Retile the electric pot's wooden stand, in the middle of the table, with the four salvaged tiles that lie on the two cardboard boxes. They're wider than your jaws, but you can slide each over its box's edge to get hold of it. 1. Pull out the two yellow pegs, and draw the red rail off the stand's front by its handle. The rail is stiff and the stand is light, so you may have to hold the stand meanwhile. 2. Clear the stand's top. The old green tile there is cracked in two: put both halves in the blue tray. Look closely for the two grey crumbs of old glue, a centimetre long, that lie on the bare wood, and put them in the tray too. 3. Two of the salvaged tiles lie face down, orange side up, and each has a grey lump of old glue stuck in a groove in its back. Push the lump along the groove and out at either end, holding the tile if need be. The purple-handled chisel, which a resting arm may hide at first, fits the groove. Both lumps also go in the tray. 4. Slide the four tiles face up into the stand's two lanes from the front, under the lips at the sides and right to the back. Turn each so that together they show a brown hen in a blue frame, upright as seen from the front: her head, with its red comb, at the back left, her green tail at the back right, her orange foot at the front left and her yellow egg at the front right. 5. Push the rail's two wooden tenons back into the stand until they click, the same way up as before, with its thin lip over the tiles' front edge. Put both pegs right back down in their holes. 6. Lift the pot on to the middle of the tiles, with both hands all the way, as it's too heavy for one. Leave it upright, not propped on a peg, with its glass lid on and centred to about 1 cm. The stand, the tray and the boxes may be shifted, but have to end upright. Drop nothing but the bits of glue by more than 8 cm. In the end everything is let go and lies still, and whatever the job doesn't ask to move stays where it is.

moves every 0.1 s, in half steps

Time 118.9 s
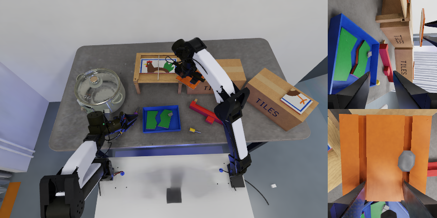C563 R523674381506598518579506439044 L463686337578534553533406512029

R398510419499558512490
R400514415497556514490
R402522411489552516490
R402522409485548517490
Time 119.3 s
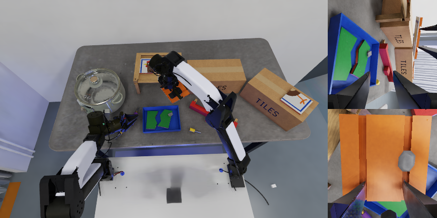C563 R501678366503599515555511417044 L463686337578534553533406512029

R396530409479542521490
R392534411475538525490
R405536426477528523490
R419538440481518517490
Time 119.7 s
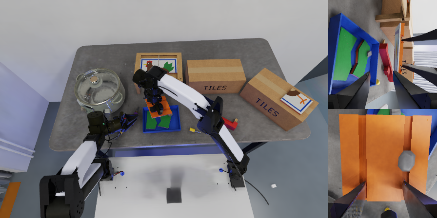C563 R480685350490599502535505406044 L463686337578534553533406512029

R446532457486508509490
R462526466488504505490
R485508481494504502490
R496498492
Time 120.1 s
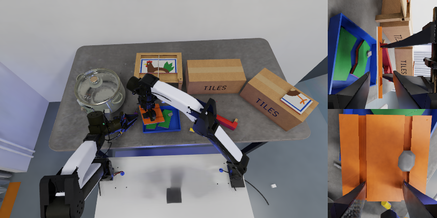C563 R471692343485599495531500405044 L463686337578534553533406512029

R504492496
R504492498
R506492496
R506494496
